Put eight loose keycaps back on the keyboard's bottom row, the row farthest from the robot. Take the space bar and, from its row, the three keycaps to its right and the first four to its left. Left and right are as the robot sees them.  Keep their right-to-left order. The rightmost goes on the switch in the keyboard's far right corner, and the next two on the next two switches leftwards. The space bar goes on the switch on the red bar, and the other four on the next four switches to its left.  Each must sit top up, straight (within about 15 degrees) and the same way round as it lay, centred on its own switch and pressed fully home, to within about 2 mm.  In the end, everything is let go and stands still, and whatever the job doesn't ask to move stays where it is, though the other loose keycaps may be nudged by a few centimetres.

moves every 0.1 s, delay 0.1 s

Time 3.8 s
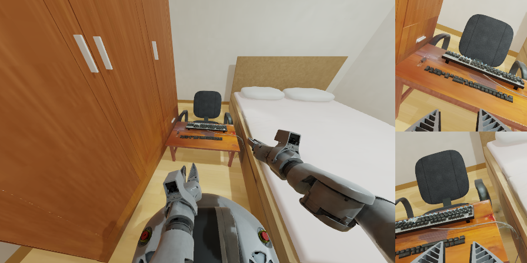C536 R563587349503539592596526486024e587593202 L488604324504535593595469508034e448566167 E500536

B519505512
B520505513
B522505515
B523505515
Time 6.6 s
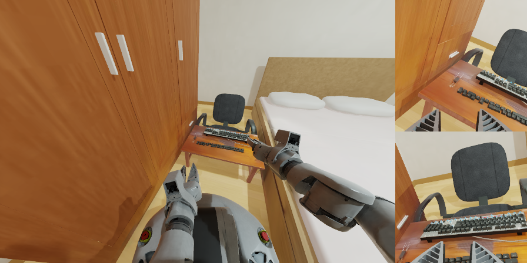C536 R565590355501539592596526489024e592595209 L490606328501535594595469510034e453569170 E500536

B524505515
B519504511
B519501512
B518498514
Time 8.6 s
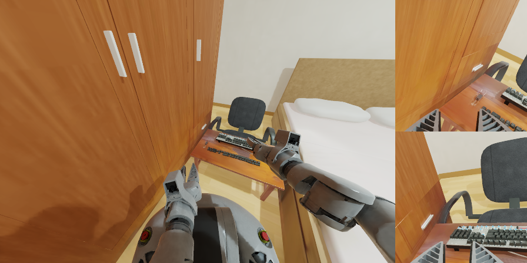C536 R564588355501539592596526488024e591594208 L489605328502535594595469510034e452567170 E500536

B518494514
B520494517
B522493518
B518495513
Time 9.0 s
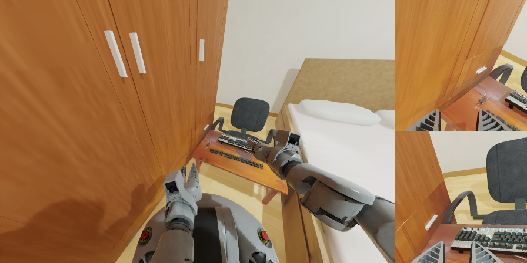C537 R563595357500539592596526489024e591600211 L488611330501535594595469510034e452574172 E500536

B518494514
B519494514
B520494517
B518495513
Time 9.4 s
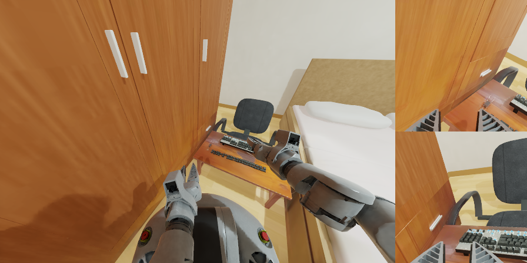C537 R565591353501539592596526488024e591597207 L490608327502535594595469509034e452570170 E500536

B519494514
B520494515
B521494517
B522493519
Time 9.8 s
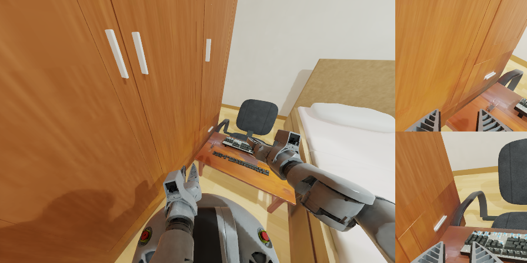C536 R567593358499539592596526490024e597599213 L493609331500535594594469512034e459572172 E500536

B518494513
B518494513
B519494515
B520494517
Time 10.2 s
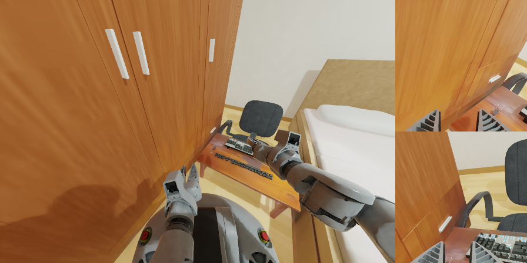C537 R564590355500539592596526489024e592596210 L489607328501535594595469511034e454570170 E500536

B522493519
B518494513
B518494513
B519494514
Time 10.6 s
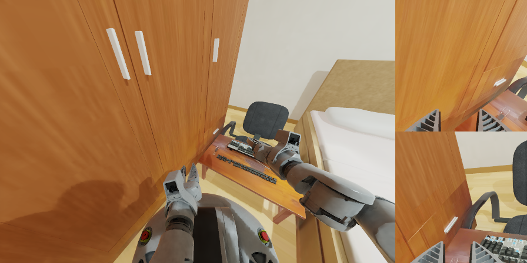C536 R567590351501539592596526488024e594596206 L492607325502535594595469510034e455569167 E500536

B520494517
B522493519
B519494514
B519494513
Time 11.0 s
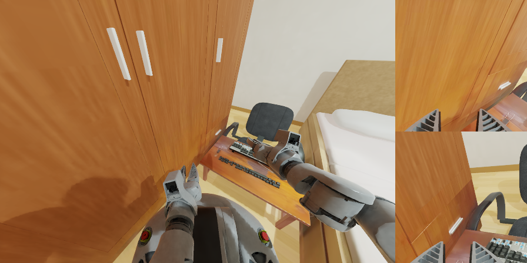C537 R566590356501539592596526488024e592595210 L490606330502535594595469509034e453569172 E500536

B519494514
B520493517
B522493518
B518494514
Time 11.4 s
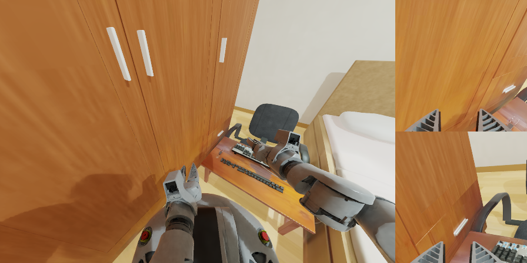C536 R565590356501539592596526488024e592595210 L490606330502535594595469509034e452569172 E500536

B518494513
B519494515
B520493517
B522493518
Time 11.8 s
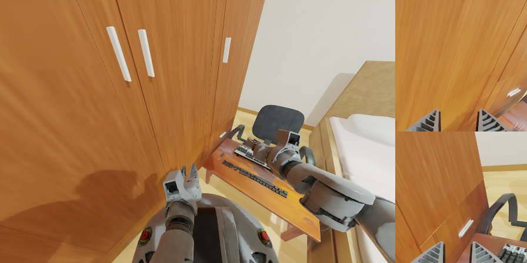C537 R563587353501539592596526488024e589593207 L488603327502535594595469509034e450566169 E500536

B518494513
B518494513
B519494514
B520493517
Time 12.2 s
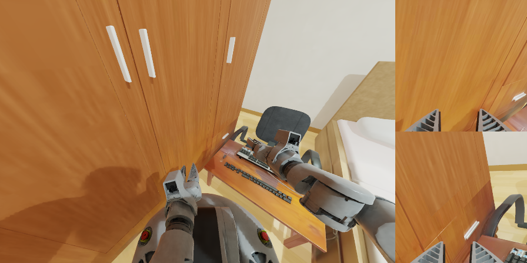C538 R565594352501539592596526489024e592600206 L490611325501535594595469510034e453573167 E500536

B518494513
B519493514
B519493515
B516494512
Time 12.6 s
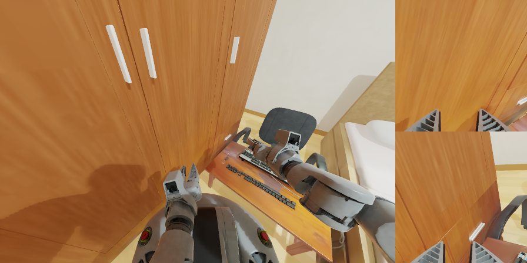C538 R564592355500539592596526489024e592597208 L489608327501535594595469511034e453571169 E500536

B513496508
B509497504
B506498501
hold
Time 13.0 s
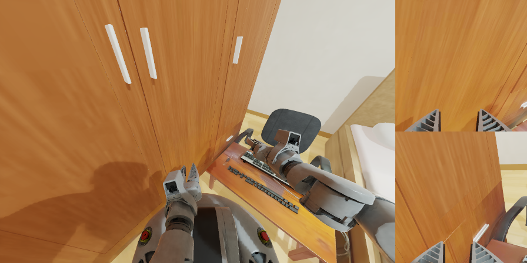C536 R562587356501539592596526488024e588592210 L487603330502535594595469509034e449566172 E498538

hold
E286596
E286596
E326556
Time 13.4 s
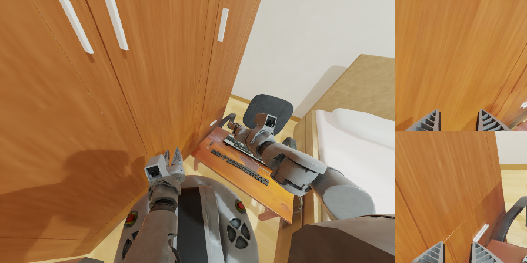C544 R550588361491539592597526498024e592593219 L478604327492535593593469519034e458567167 E483546

E399511
E470501
hold
R500501501e501500500
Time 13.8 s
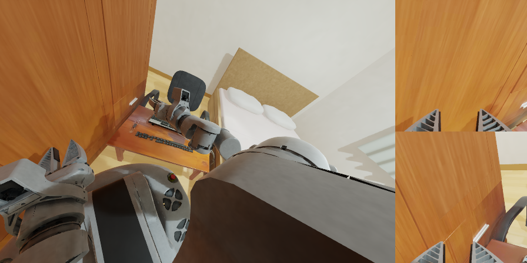C543 R480586366445539574584526548024e590591265 L436602299445535576570469565034e502565151 E457554

R501504502501499498500e503498501
R502507505503497496500e507496502
R504512508504496494500e511493503
R506518509504495492500e514490504
R508522510504494490500e516488506
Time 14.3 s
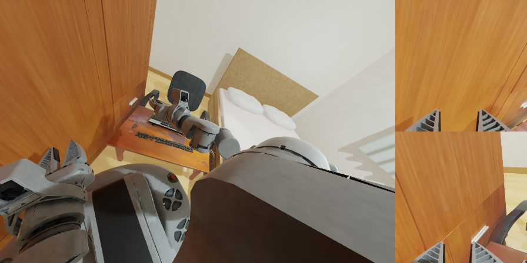C543 R481589368444538573582518554024e594589266 L436602299445535576570469565034e502565151 E457554

R510526510505492487500e518486508
R512531510505490485500e520483509
R515536509504489484500e522480509
R520540508503488483500e522478510
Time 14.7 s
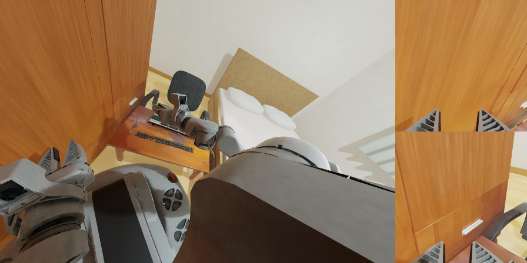C543 R484599372442544568576499565024e600583270 L436602299445535576570469565034e502565151 E457554

R525543507502487481500e522476511
R530547506501487480500e521475513
R536548505500487479500e520474514
R542547503498487478500e518473516
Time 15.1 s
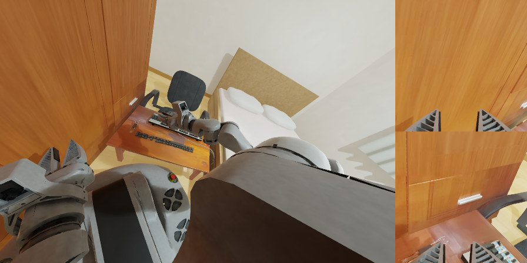C543 R495616375443557559560479578024e608574275 L436602299445535576570469565034e502565151 E457554

R548545503496487478500e516472518
R552542503495488478500e514472520
R557538502494489478500e511472521
R559532502493490478500e508473522
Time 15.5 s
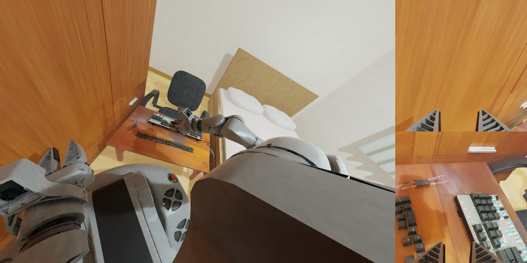C543 R515631377454576546537469588024e613563283 L436602299445535576570469565034e502565151 E457554

R560526502492492479500e506474523
R559518502491493480500e503476523
R557512501491495481500e501477523
R553505502492497483500e499479522
